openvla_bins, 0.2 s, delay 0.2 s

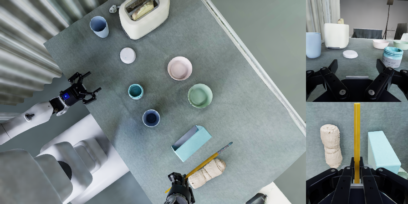R 122 297 831, 27 -15 95, -59 -81 4, 10. L -263 -102 985, 82 -56 10, 57 81 -12, 88. Camera 1044, 0 -8 -100

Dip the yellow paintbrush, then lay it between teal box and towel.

129 129 129 125 130 126 0 128 128 128 128 128 128 255
